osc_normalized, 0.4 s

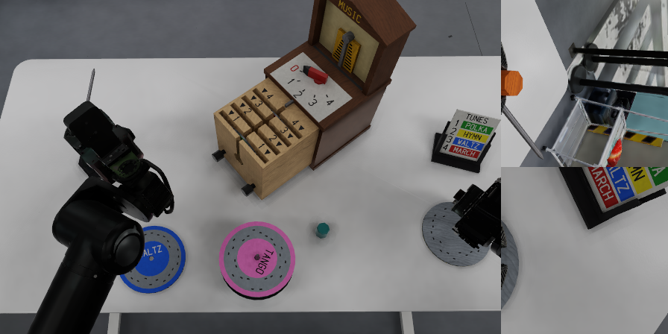R 446 -422 42, 36 -35 -87, -70 -71 0, 14. L 576 313 151, 69 62 -38, 69 -72 7, 20. Camera 139 -4 858, 44 1 -90, 0 -100 -1

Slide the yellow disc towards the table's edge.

[0.041, -0.079, -0.014, 0.000, 0.000, 0.000, 0.68, 0.000, 0.000, 0.000, 0.000, 0.000, 0.000, 1.00]
